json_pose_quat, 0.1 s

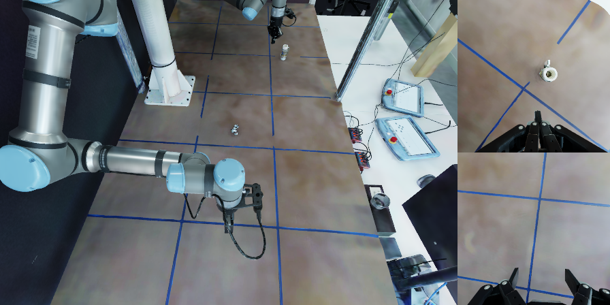R 391 -825 177, -3 3 -100, 10 -99 -4, 88. L 604 340 135, 0 0 -100, 58 -82 0, 0. Camera 419 -1131 995, -4 57 -82, 100 6 -1
{"right": {"position": [0.391, -0.825, 0.177], "rotation": [0.017, -0.999, -0.049, 0.014], "gripper": 0.088}, "left": {"position": [0.604, 0.340, 0.135], "rotation": [0.001, 0.953, 0.302, 0.001], "gripper": 0.000}}

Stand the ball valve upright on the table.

{"left": {"position": [0.605, 0.341, 0.134], "rotation": [0.001, 0.953, 0.303, 0.001], "gripper": 0.040}}
